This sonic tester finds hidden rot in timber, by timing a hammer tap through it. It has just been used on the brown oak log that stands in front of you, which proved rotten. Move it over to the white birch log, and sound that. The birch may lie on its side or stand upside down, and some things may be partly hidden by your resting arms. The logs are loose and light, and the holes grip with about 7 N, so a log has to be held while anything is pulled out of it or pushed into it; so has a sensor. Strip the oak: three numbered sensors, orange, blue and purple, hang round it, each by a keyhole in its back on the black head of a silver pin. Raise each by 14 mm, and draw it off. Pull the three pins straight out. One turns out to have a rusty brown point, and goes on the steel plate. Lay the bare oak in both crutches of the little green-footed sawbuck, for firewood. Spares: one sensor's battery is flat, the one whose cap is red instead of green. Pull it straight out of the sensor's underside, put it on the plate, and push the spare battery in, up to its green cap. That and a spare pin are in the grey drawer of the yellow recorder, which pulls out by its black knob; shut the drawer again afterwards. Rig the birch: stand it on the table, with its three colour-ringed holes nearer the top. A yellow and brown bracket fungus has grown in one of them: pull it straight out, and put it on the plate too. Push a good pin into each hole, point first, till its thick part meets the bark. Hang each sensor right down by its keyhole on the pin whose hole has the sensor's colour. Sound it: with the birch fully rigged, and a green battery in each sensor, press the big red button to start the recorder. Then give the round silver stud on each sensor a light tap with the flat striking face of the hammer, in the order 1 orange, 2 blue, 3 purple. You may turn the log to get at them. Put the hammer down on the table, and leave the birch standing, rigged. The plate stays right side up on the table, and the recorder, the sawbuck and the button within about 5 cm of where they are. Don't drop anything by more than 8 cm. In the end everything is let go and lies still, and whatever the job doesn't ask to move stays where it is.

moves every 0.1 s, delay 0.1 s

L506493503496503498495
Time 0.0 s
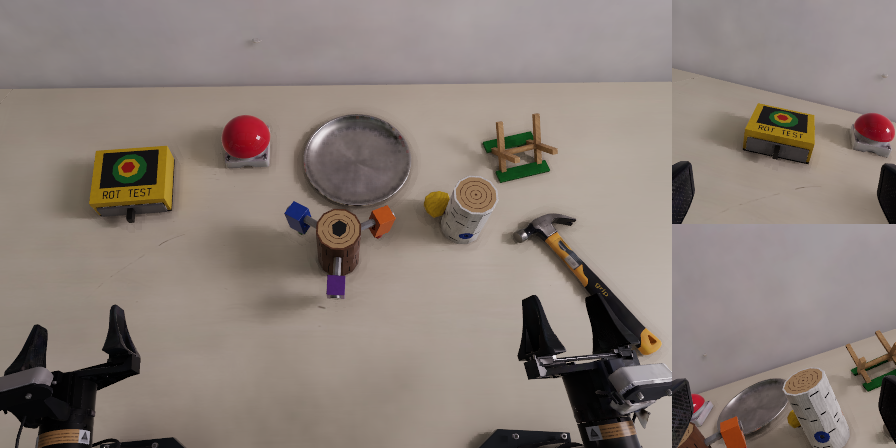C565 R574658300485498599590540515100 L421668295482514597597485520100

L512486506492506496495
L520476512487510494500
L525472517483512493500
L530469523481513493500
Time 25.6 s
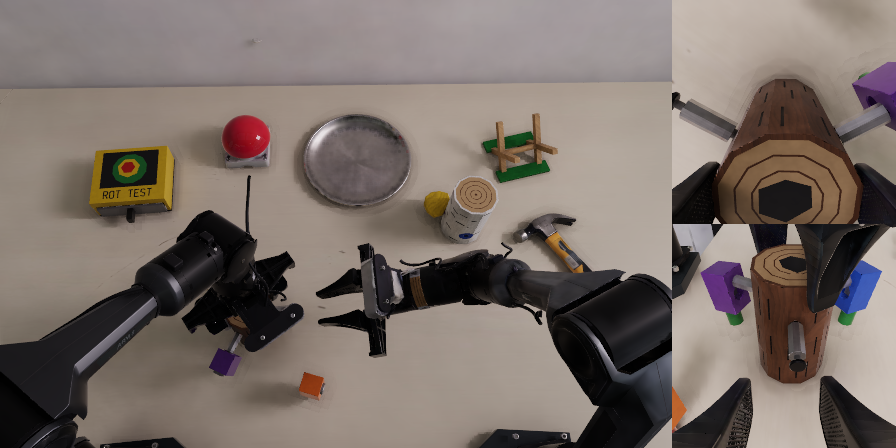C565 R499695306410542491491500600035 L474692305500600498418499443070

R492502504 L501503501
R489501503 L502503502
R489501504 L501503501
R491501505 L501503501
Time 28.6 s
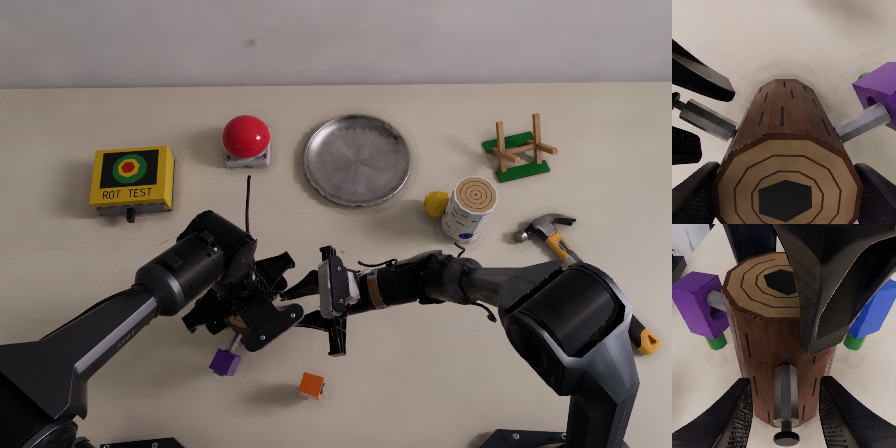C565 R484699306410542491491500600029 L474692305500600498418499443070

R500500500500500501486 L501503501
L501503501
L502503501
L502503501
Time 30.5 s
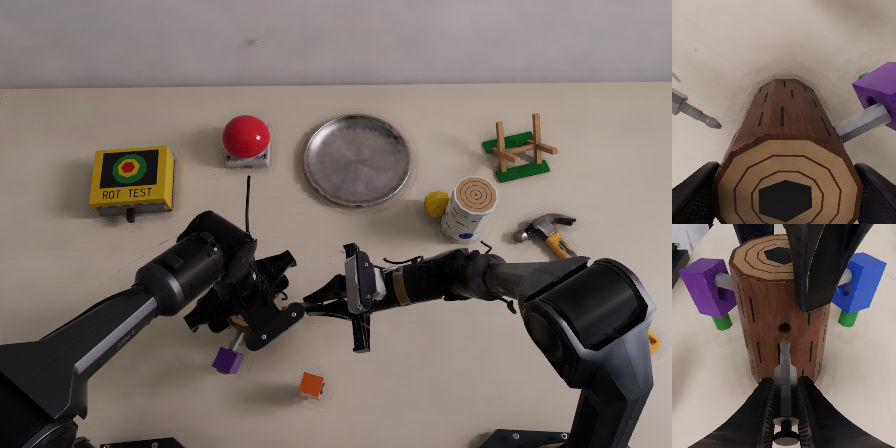C565 R494699307409541492492502600011 L475692306501600499418500442070

R509495498 L499502499
R506496499 L499502499
R504496499 L499502499
R502496498 L499502499
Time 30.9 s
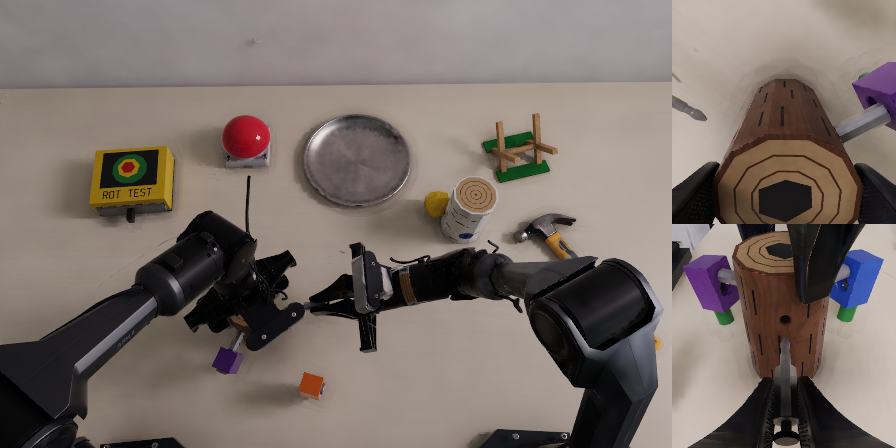C565 R496699307409541492492502600011 L475692306501600499418500442070

R502496498 L499502499
R502496498 L499502499
R502496498 L499502499
R501497499 L499502499
R501498499 L499502499
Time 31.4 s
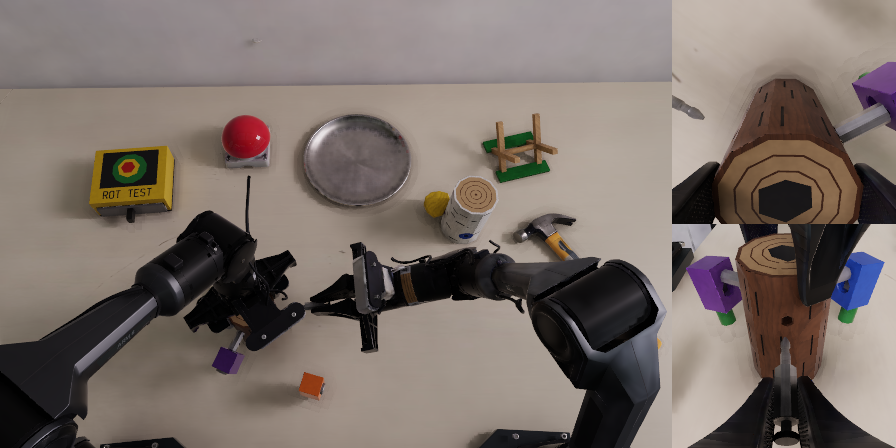C565 R496698307409541491491501600011 L475692306501600499418500442070

L499502499
L499502499
L499502499
L499502499
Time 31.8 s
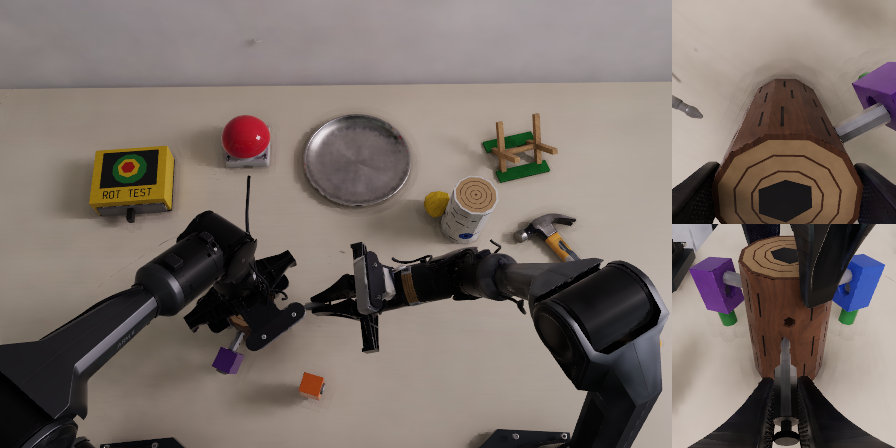C565 R496698307409541491491501600011 L475692306501600499418500442070

L499502499
R511509506500502498490 L499502499
R522518512500505498490 L499501499
R521518511500505498490
R523523509499506498490 L499497499
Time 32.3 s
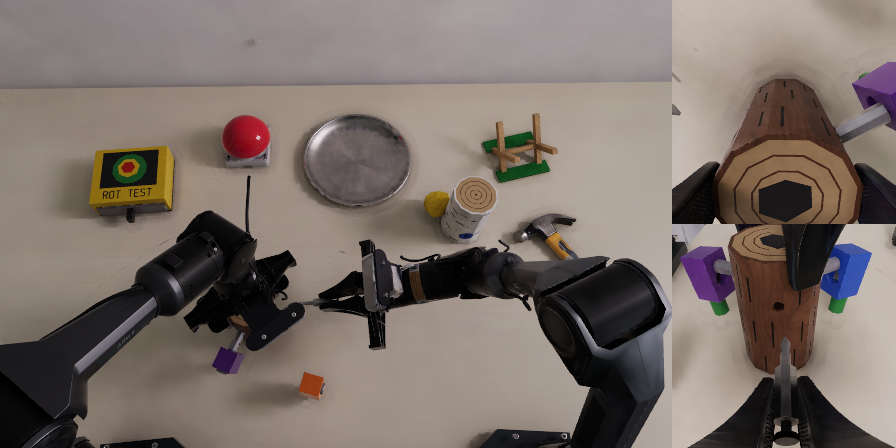C565 R501700310410542495494500600011 L475692306501600499418500442070

R526526509499507498490 L499492499
R530528511499509498490 L499489499
R525530510499508498490 L499487499
R520531507499506499490 L499485499
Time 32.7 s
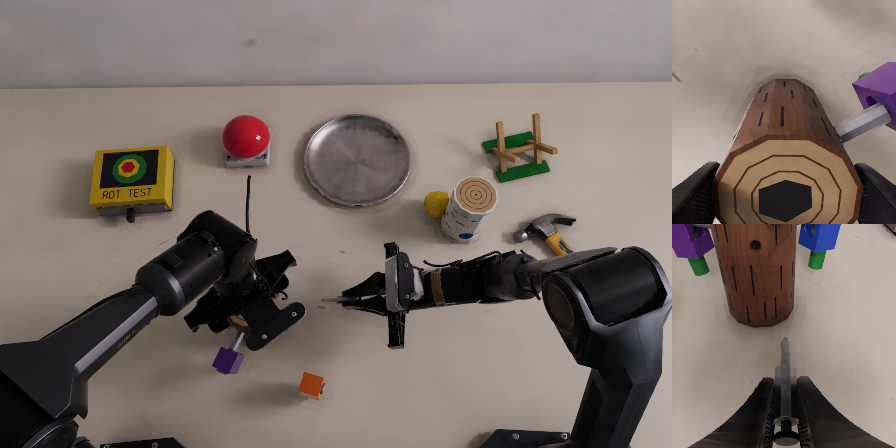C565 R510708313410544502502500600011 L475692306501600499419500442070

R511528504499504499490 L498485498499496501490
R505524501 L498486498500491501490
R501517500 L497488496499474501490
R500512500 L496488496498459500490
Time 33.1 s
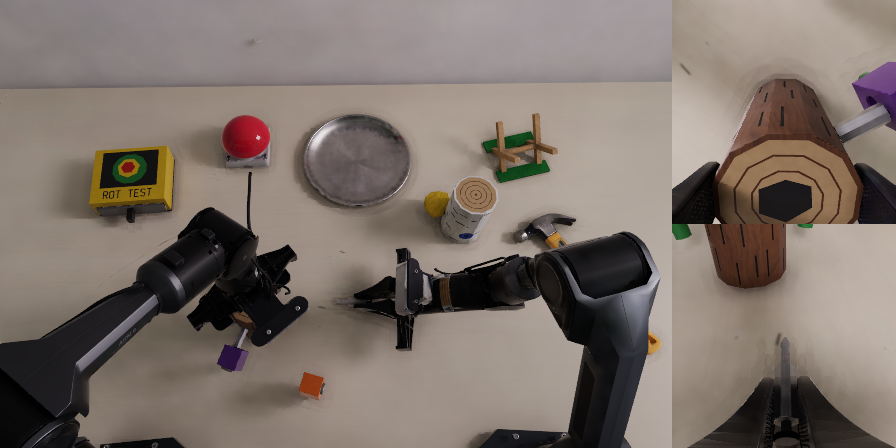C565 R513715313411545504505499600011 L476691307502600500423501436070

R500507500499501500520 L496488495498446500490
R500505500499501501520 L496488495498440500490
R500504500498501500514 L497488495498438500490
R500505500 L496488495498437500490
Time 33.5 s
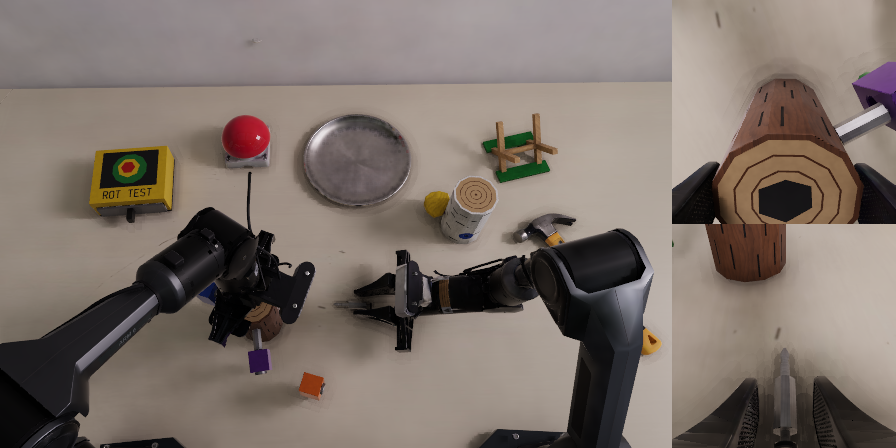C565 R513716313411544505505499600029 L475691308502600501480501402070

R502500500 L496488495498437499490
R504495500 L497488494498437499490
R503482495499501501525 L497488494498440499490
R502470491500501501525 L497488494498443499490
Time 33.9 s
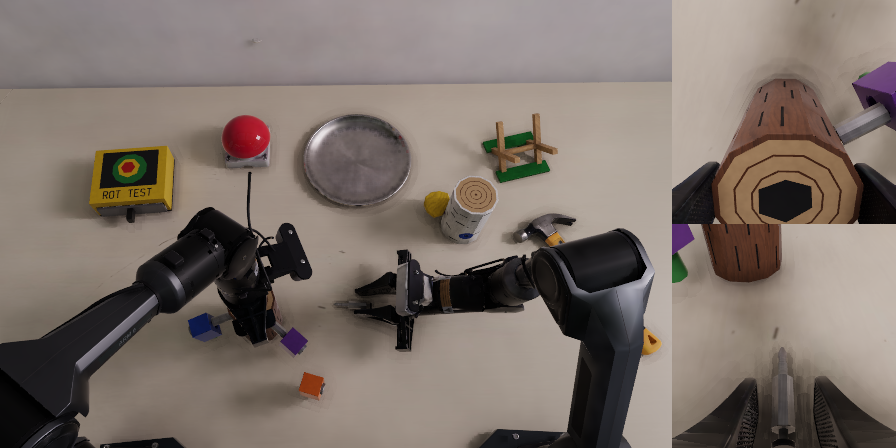C565 R513715314410544505506500600035 L474691308501600502542501409070

R495468481500502502513 L497488494498461500490
R488471474500504503500 L497488493498477500490
R483475470500504504500 L497488493498489500490
R479478473501505504500 L497488494499494500490
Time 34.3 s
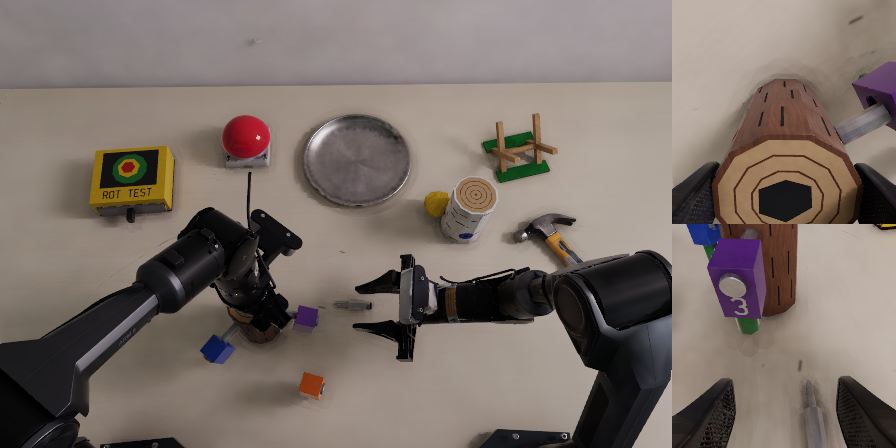C565 R511705306409542508510502600054 L473691308501600502577501436070

R479481477501505504500 L497488494499497500490
R484487485501504503500 L497488494
R484493495501503502500 L497488494
R483497501 L497488493
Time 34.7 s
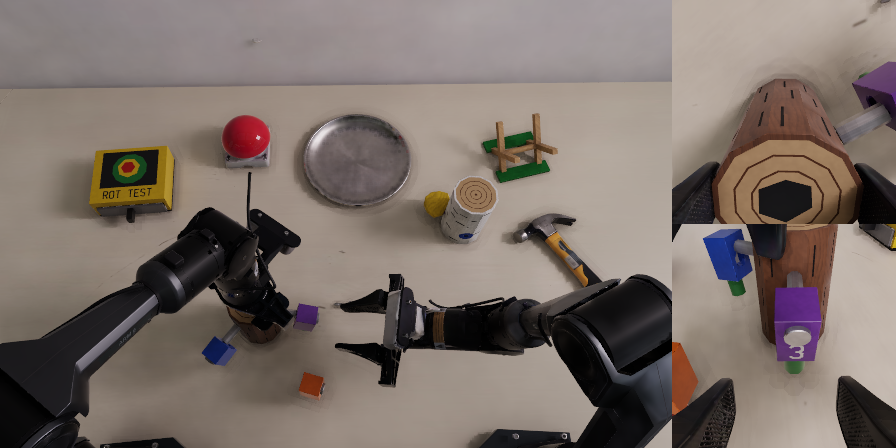C565 R506701300409539512514502599054 L473691308501600502578501438070

R483499503 L498489494
R485501504 L499495496
R488503504 L500500499
R492504503 L501502501
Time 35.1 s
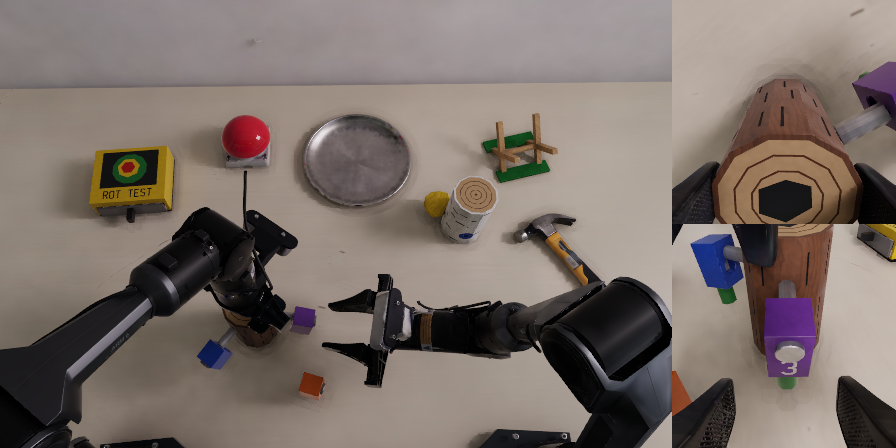C565 R500700300408537513515501599054 L472689306500600501578500438070

R495504502 L501505501
R498504502 L501508501
R499504502 L501510500
R499504502 L501512501
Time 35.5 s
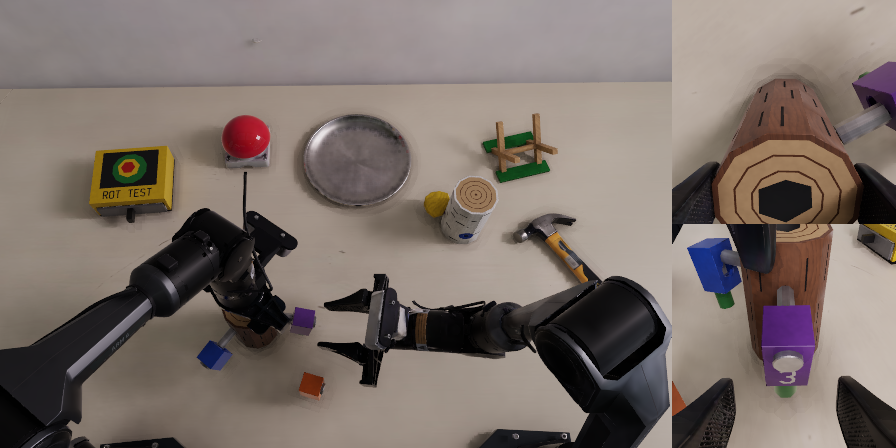C565 R500700300408537513515501599054 L472690306500600501578500438070

R498504501 L501512501
R499503501 L501510501
L501507501
L501506501
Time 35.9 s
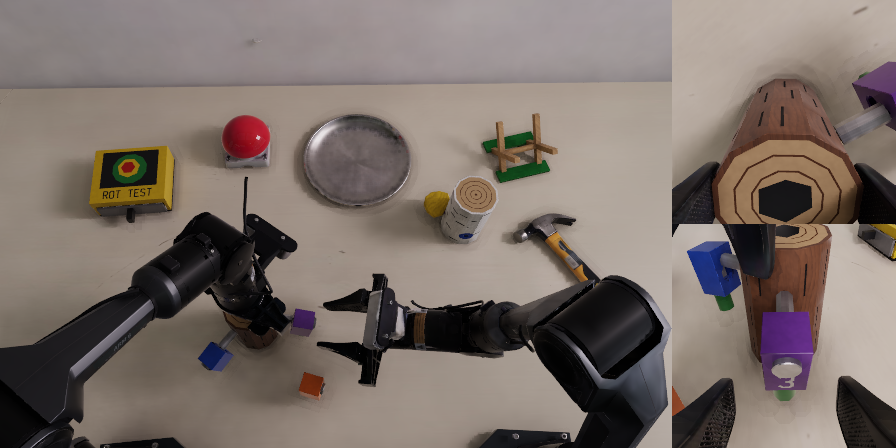C565 R499701300409538513515501599054 L472691306500600501578500438070

L501505500
L501505500
L501504500
L501504500
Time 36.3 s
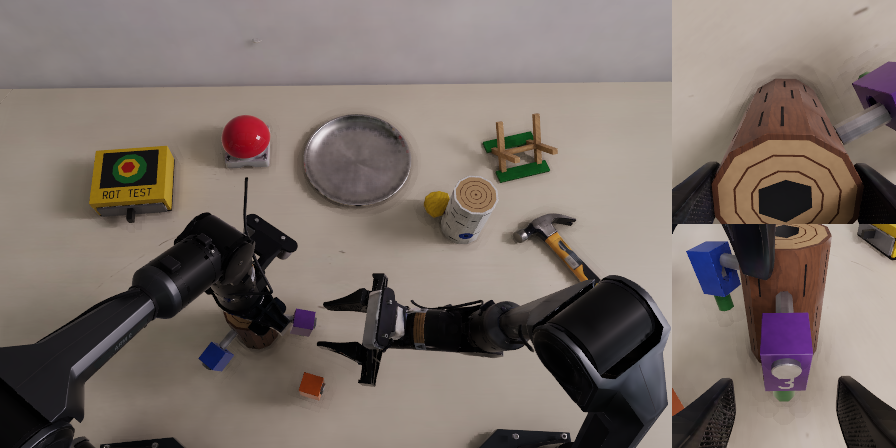C565 R499701300409538513515501599054 L472692306500600501578500438070

L501504500
L501504500
L501503500
L501503500
L501503501
L500503501
L500503501
L500503500
L501502500
L501502500
L500502501
L500502501
R493501501 L500502501
R486502502 L501503500
R480503504500499500500 L501502500
R478504505 L501502500
R483504504 L500502501
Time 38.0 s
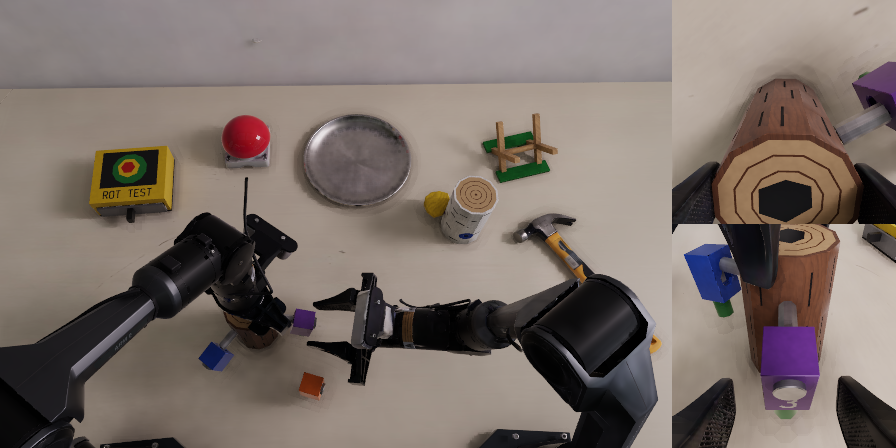C565 R493702301408538512513499599054 L472692306500600501578500438070

R488503503 L500502501
R491502503 L500502501
R494501502 L500502500
R497500501 L500503500
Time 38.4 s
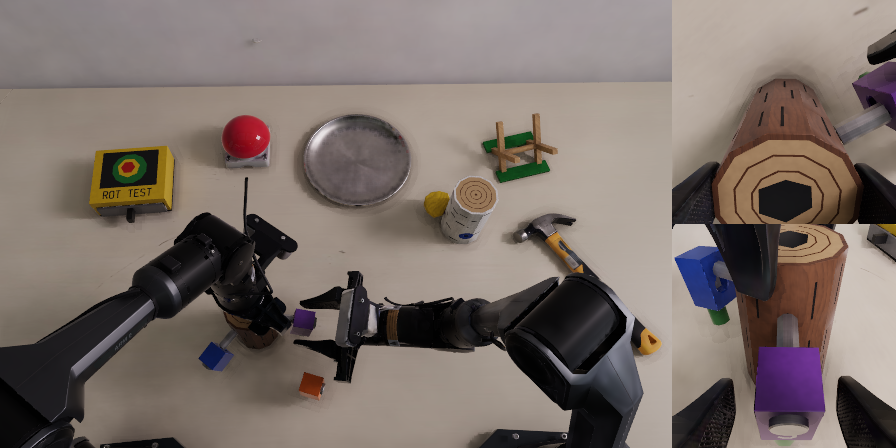C565 R490703302408538512513499599054 L472692306500600501578500438070

R499500501499500500464 L501502500
R500500501499500500464 L500502500
R500500501499500500479 L500502501
R500500500499500500491 L500502501
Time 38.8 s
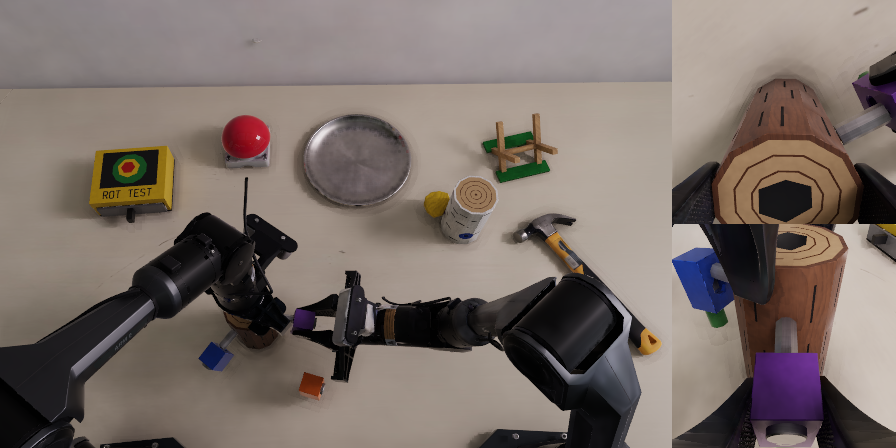C565 R489703302409538512513500599028 L472692306500600501578500438070

R500500500499500500491 L501502500
R500500500500500500491 L501502500
R500500499500500497490 L500502500
R500499499500500495490 L500502501
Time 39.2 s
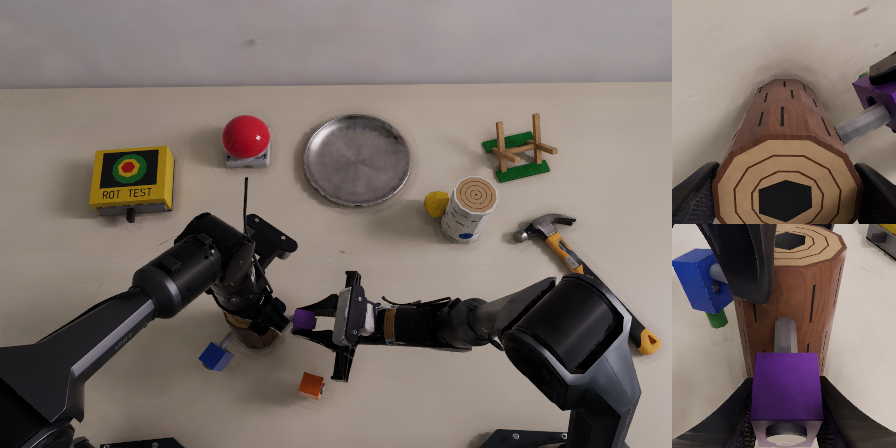C565 R489703302409539512513500599028 L472692306500600501578500438070

R501498500499500491490 L500502501
R502497500499500488490 L501503500
R502493500499500489490 L501502500
R503489500500500492490 L500502500
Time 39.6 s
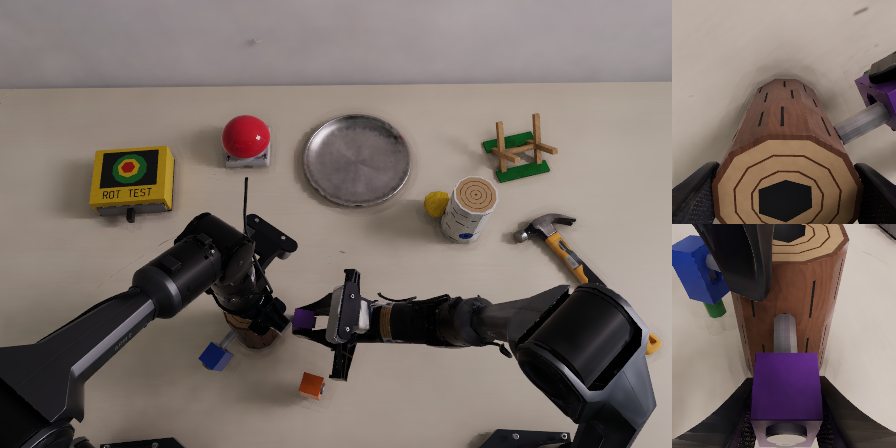C565 R490703302413548512513500599028 L472692306500600501578500438070

R502487500500500496490 L500502501
R501485500 L500502501
R500487500 L500502500
R499490500 L501502500
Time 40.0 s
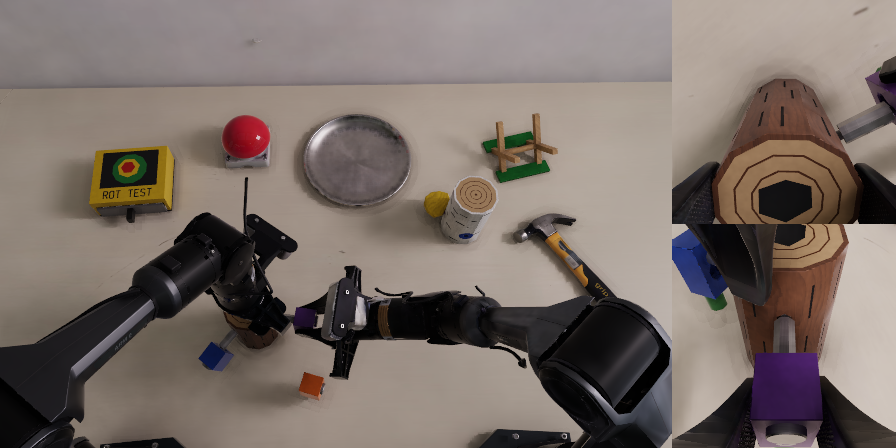C565 R491701302416554511513500599028 L472692306500600501578500438070

R499492500 L501503500
R499493500 L500502501
R499493500 L500502501
R499492500 L500503501
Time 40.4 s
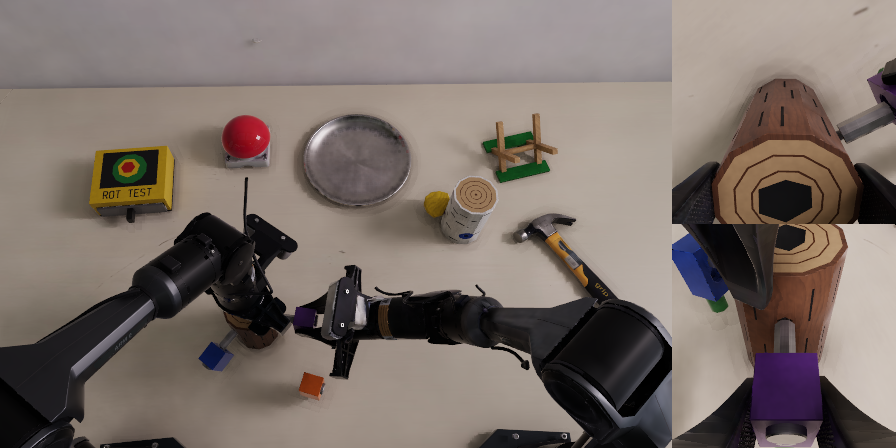C565 R491700302416554511513501599028 L472692306500600501578500438070

R499494500 L501502500
R499497500 L501502500
L500502500
L500502501
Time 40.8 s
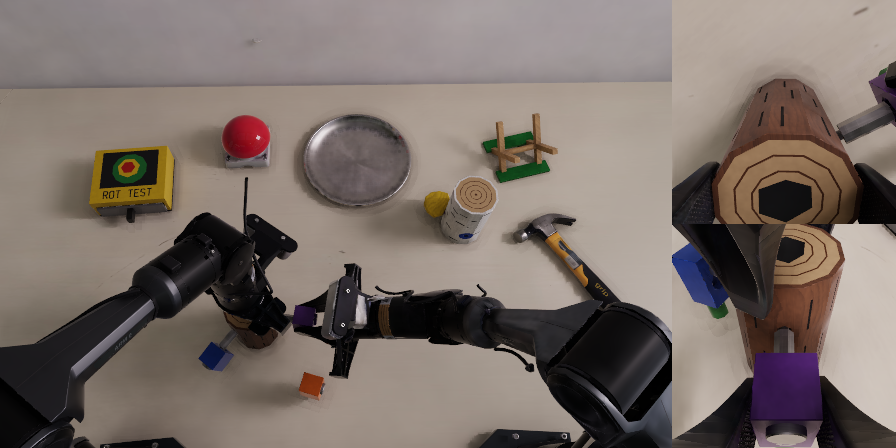C565 R491699302416552512513499599028 L472692306500600501578500438070

L500502501
L500502501
L501502500
R504499499 L501502500
R507500499 L500502500
R514501498 L500502501
R521502497 L500503501
R523503510500504500490 L500503500
R523504522500507500490 L501502500
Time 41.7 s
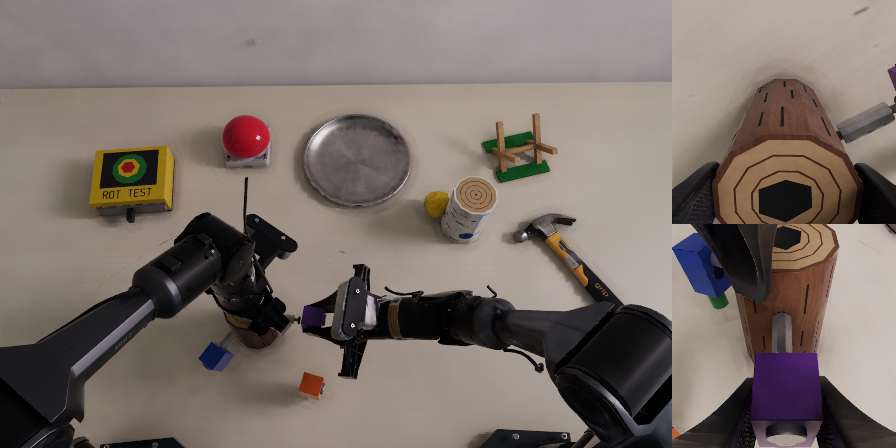C565 R496699303416553513515500599028 L472692306500600501578500438070

R517505534500509500490 L501502500
R511506539500509500490 L500502501
R506507542500508499490 L500502501
R500508543499507499490 L500502501
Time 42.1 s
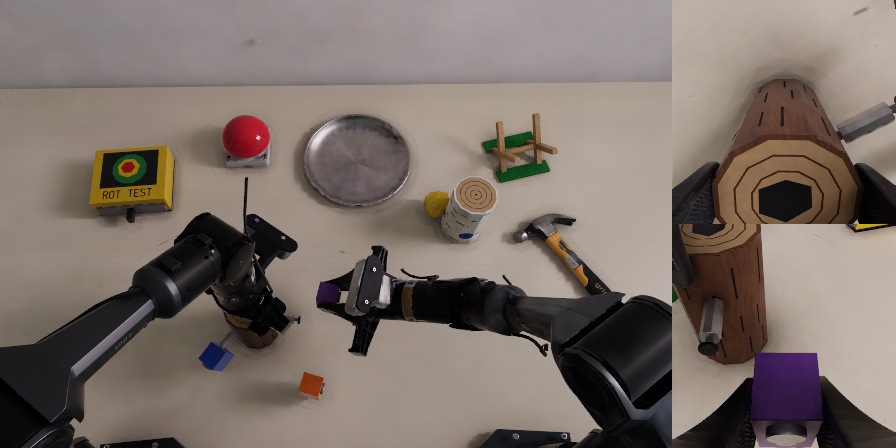C565 R499699315418552522524498597028 L472692306500600501578500438070

R496508543499506499490 L501502500
R494509543498505498490 L501502500
R497508529498504498490 L500502500
R497513528498503498490 L500502501
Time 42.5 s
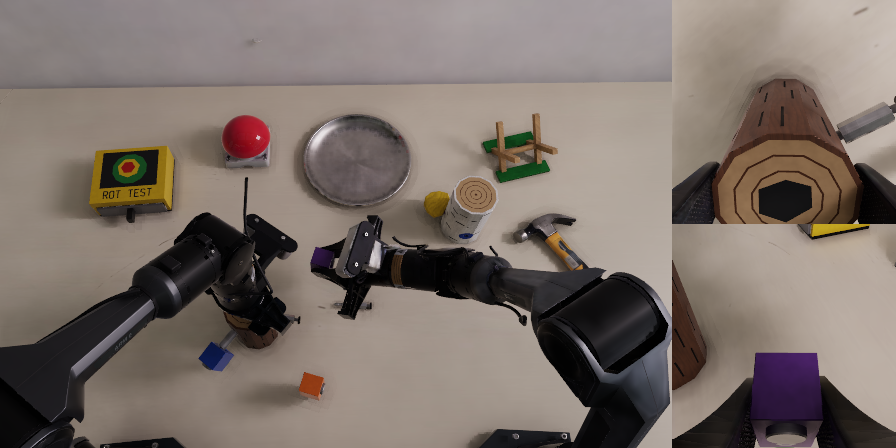C565 R497700328419552526529498596028 L472692306500600501578500438070

R496517530498503499490 L500502501
R498523525499503499490 L500503500
R501526515499503499490 L501502500
R503525506 L501502500
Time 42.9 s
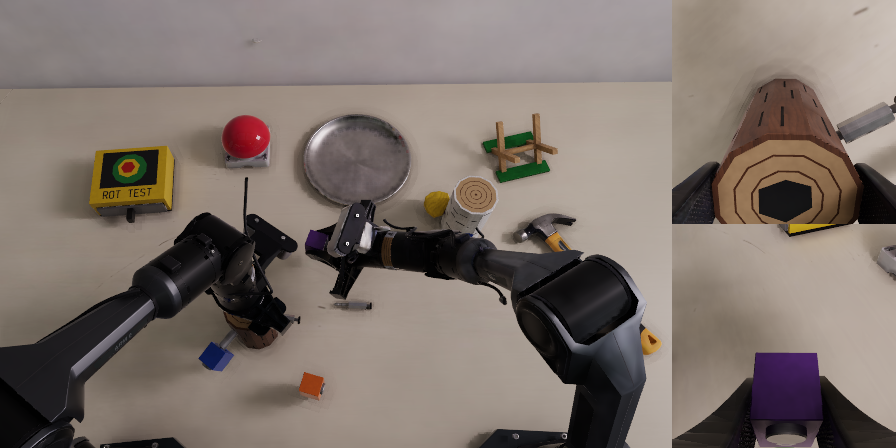C565 R495704335420553527531498595028 L472692306500600501578500438070

R502521504 L500502501
R502513503 L500502501
R501508501 L500503501
R501506501 L500502500
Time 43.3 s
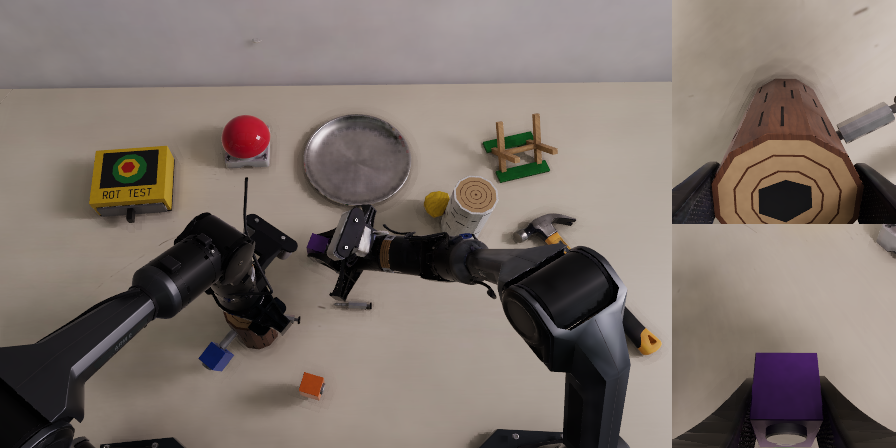C565 R495709336421554529532497595028 L472692306500600501578500438070

R501506501 L500502500
R502506500499500500523 L501502500
R502506500499500500523 L501502500
R502505501499500500515 L500502501
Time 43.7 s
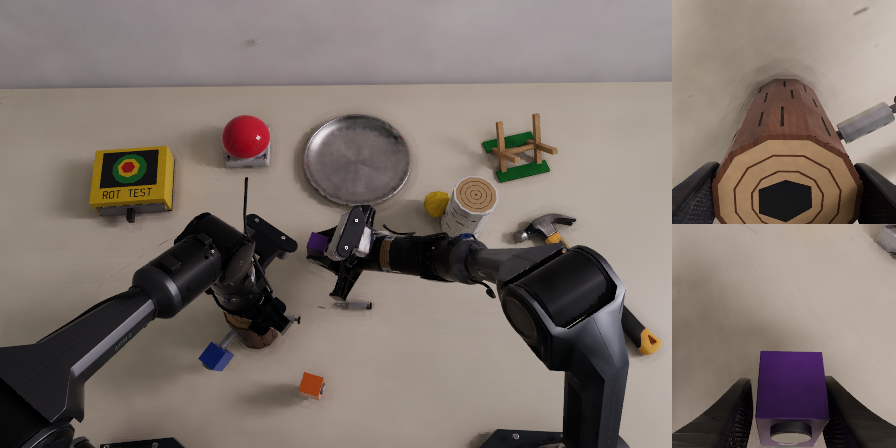C565 R495710336420553528532497595042 L472692306500600501578500438070

R501503501 L500502501
L500502501
L501502500
L501502500
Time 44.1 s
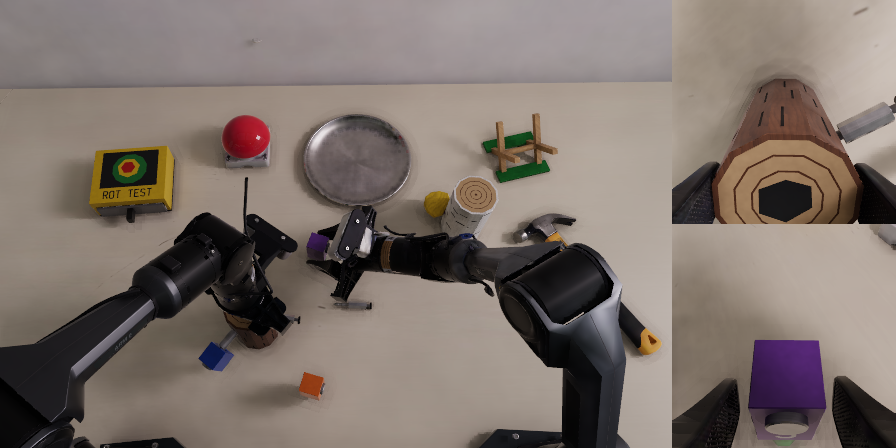C565 R496711336420553528532498595049 L472692306500600501578500438070

L500503500
L500502501
R504498498 L500502501
R507496497 L500502501
R519489492 L500502500
R528483487 L501502500
R530479478500499500485 L501502500
R528480470499498500485 L500502500
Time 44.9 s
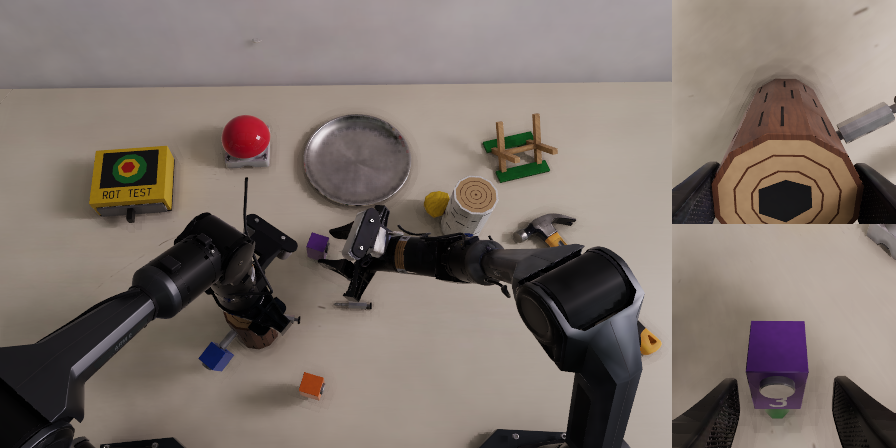C565 R503707334421554529532498595043 L472692306500600501578500438070

R518487476499498500492 L500502501
R511491471499498501500 L500502501
R507494464500497502500 L500502500
R506494456500496503500 L501502500
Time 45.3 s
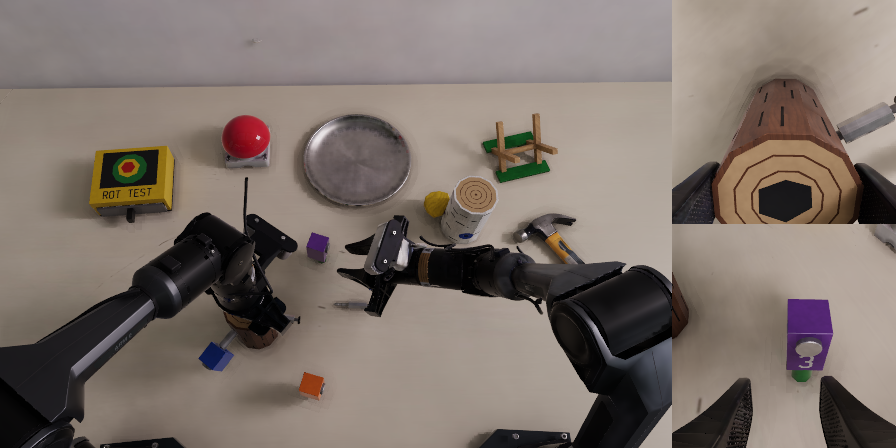C565 R508703326420553527531499595036 L472692306500600501578500438070

R498490455501494504500 L501502500
R491486456501493505500 L500502501
R487485460501492506500 L500502501
R482485464501492507500 L500502501
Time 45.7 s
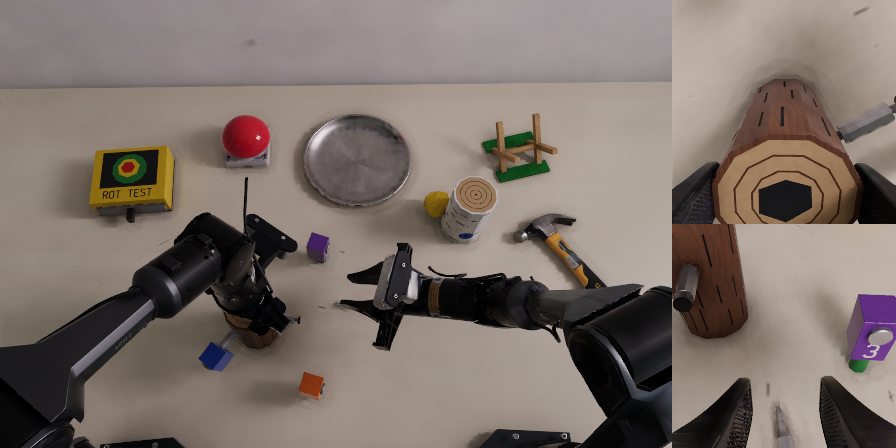C565 R508700313416550522525500597036 L472692306500600501578500438070

R480486469501492507500 L501503500
R480487474501492506500 L501502500
R486489481501494504500 L500502500
R487494488501497503500 L500502501
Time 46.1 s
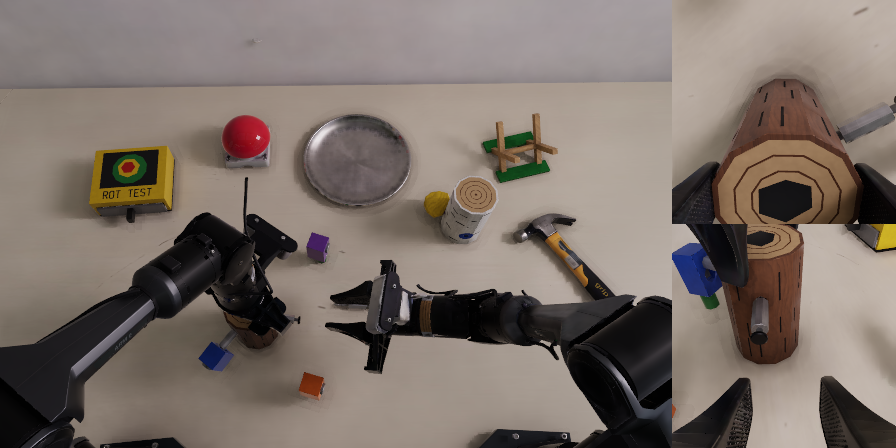C565 R501696303411543513515501599036 L472692306500600501578500438070

R486497494 L500502501
R486498496 L500502500
R487500498 L500502500
R491502499500499500500 L501502500
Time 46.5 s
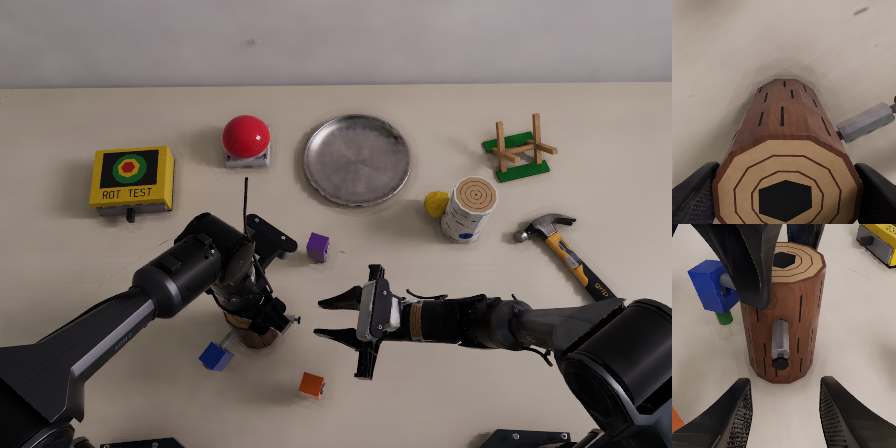C565 R497695301410541513514500599036 L472692306500600501578500438070

R493504500 L500503501
R493505499 L500502501
R491504499 L500502500
R491504500 L501503500
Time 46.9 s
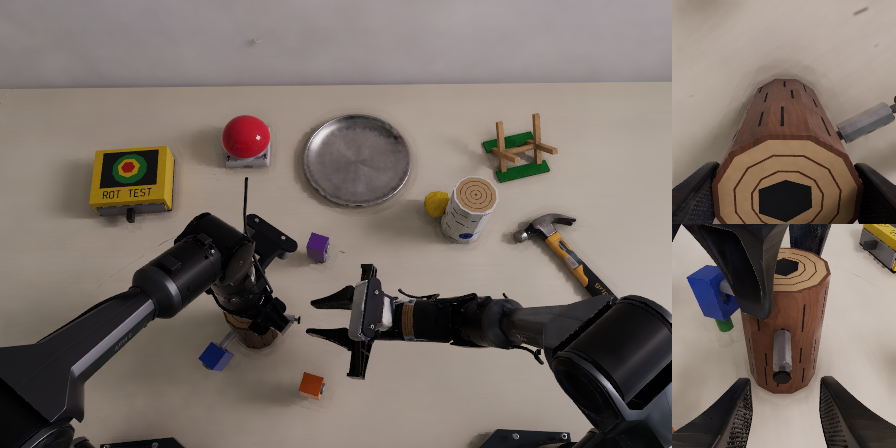C565 R495695302409540512513500599036 L472692306500600501578500438070

R494504500 L501502500
R498505500 L500502501
R500505499 L500502501
R500505499 L500503501
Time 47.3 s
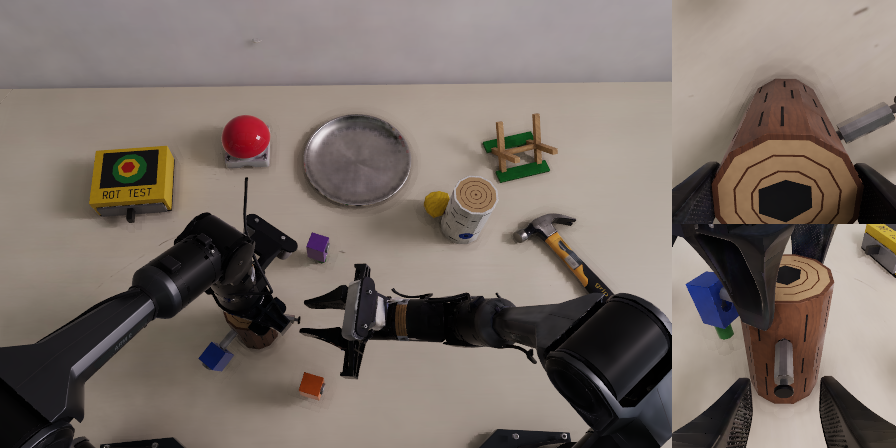C565 R493695302409540512513500599036 L472692306500600501578500438070

R500504499 L501502500
R500504499 L501502500
R501504499 L500502500
R501502500 L500502501
L500502501
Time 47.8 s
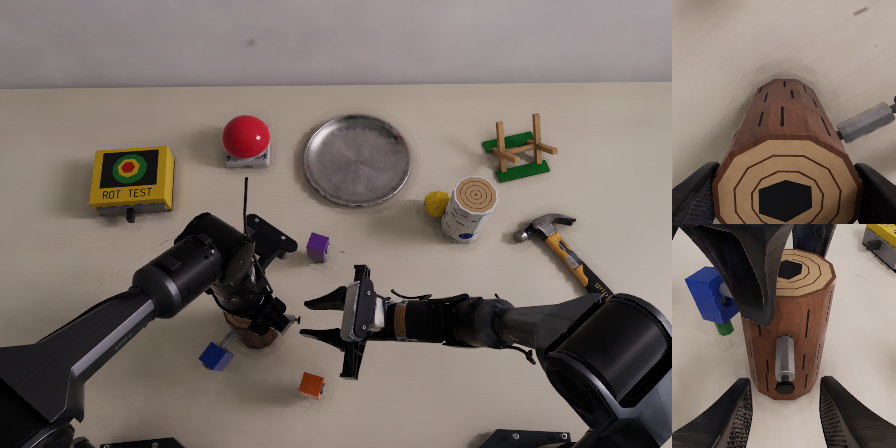C565 R493696302410541512513500599036 L472692306500600501578500438070

L500503500
L501502500
L501502500
L500502501
R493502501 L500502501
R487503502 L500503501
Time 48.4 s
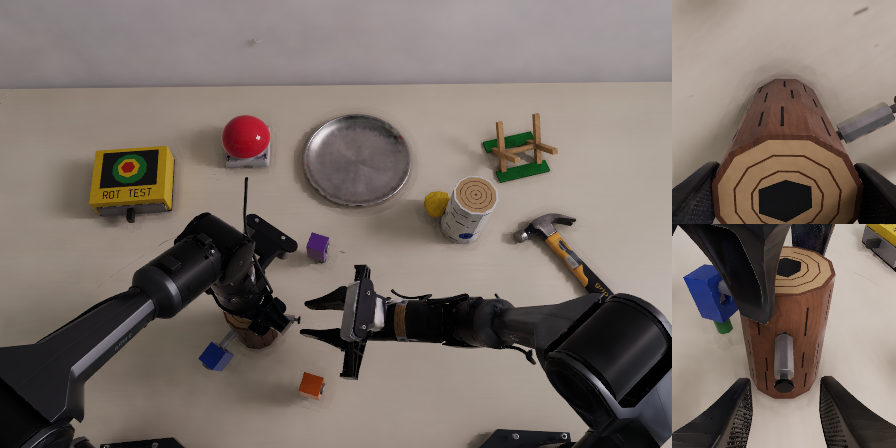C565 R493696301410541512513500599036 L472692306500600501578500438070

R480505503 L500502500
R477505504 L500502500
R482504504 L501502500
R488502504 L501503500
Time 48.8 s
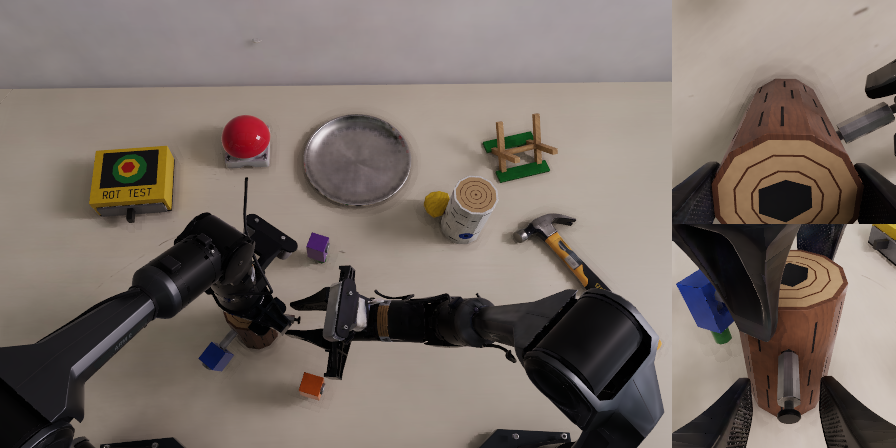C565 R486698302410542512513501599036 L472692306500600501578500438070

R495501502 L500502501
R498500502 L500502501
R499500501500500500472 L500502501
R499499501500500500472 L500502500
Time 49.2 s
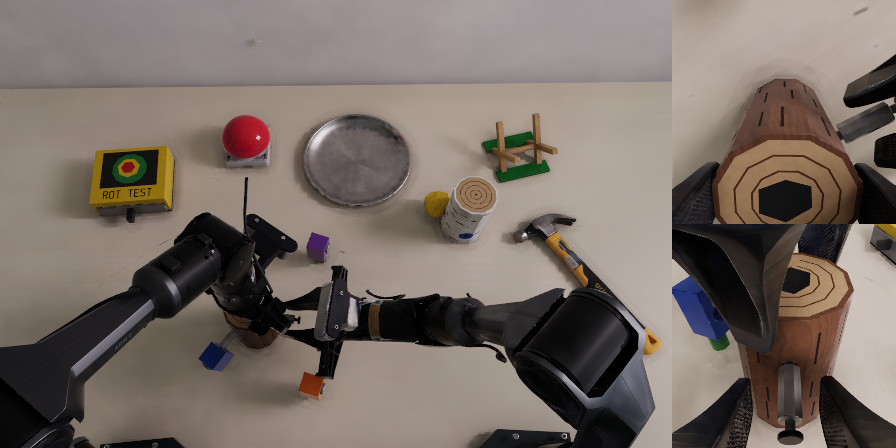C565 R485699302410542512513501599022 L472692306500600501578500438070

R500499501500500500485 L501502500
R500500501 L501502500
R500499501 L500502501
R501499500 L500503501
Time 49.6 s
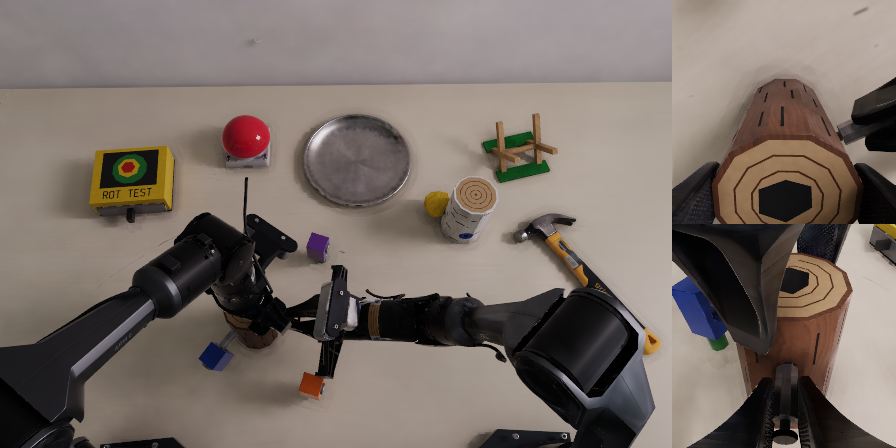C565 R484699302410542512513500599012 L472692306500600501578500438070

R505498499 L500502501
R510497498 L501502500
R517497497 L501502500
R522497497 L500502500
R520497496 L498502500
R516496496 L498502500
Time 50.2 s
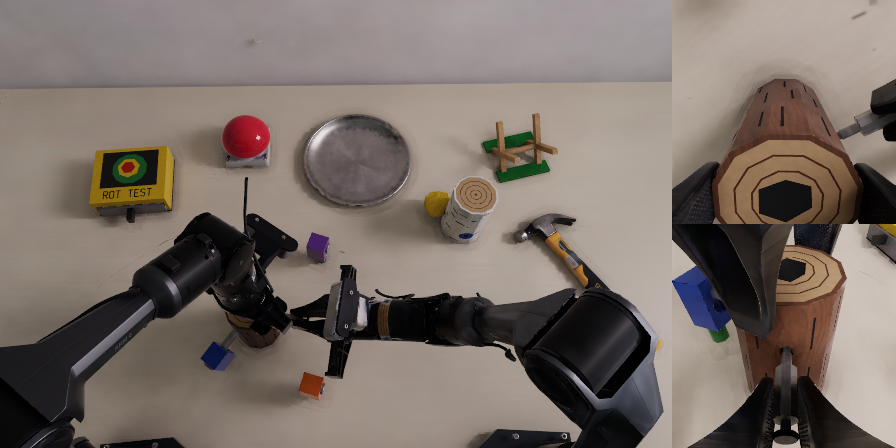C565 R489699302410543512513501599011 L473692306501600501579500439070

R514496496 L499502500
R512495496 L499502500
R510493496 L499502499
R509493496 L499502500
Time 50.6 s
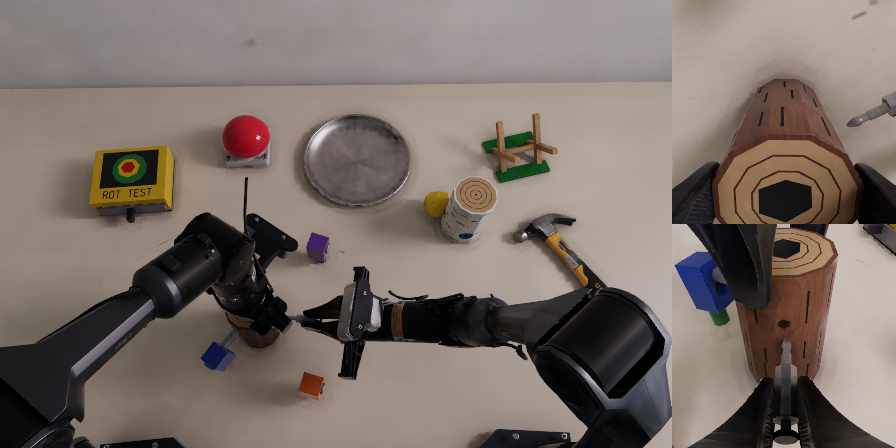C565 R494699302411544512514502599011 L473692306501600501579500439070

R508493496 L499502500
R508493496 L499502500
R505493496 L499502500
R503493496 L499502500
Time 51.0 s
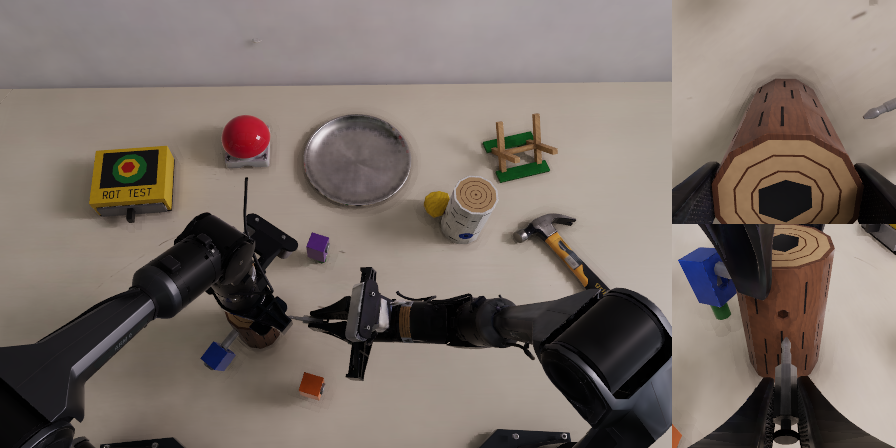C565 R496699302411544512514501599011 L473692306501600501579500439070

R502493497 L499502500
R501493497 L499502500
R501493497 L499502500
R501493497 L499502500
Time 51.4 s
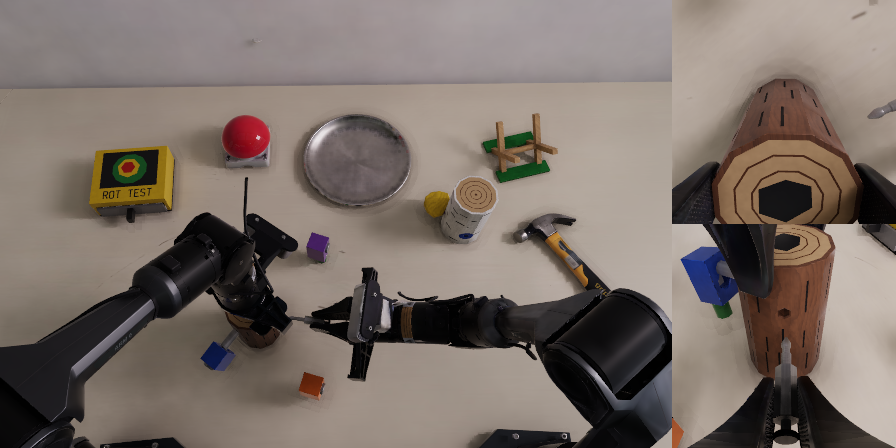C565 R496699301411543512514501599011 L473692306501600501579500439070

R501495498 L499502500
R501497499 L498502500
L499502500
L499502500
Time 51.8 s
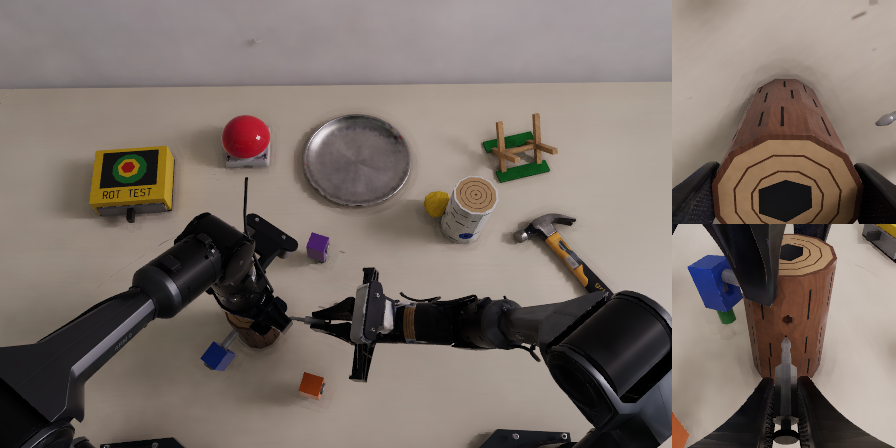C565 R496697301410542512513501599011 L473692306501600501579500439070

L499502499
L499502500
L499502500
R508504508500506500490 L498502500
R517508516499511501490 L499501500
R526511524499516501490 L499496500
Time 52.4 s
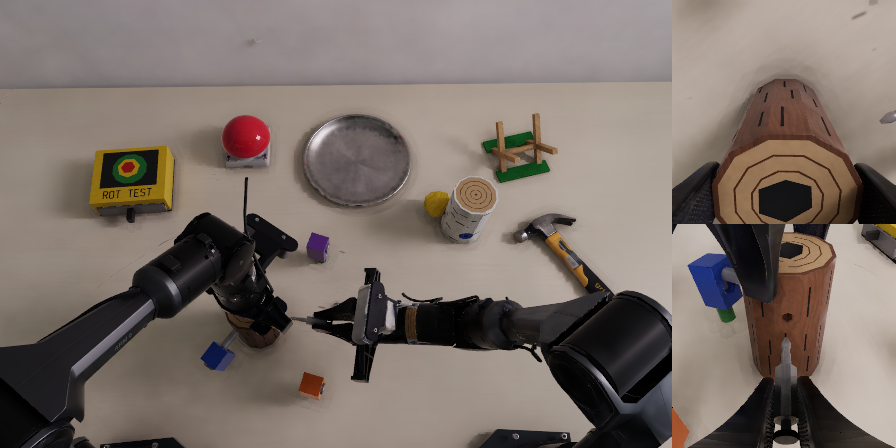C565 R498698302410541515517500599011 L473692306501600501579500439070

R531513529499519500490 L499491499
R527513524499517499490 L499489499
R524513527499516499490 L499488499
R522514532499516499490 L498486499
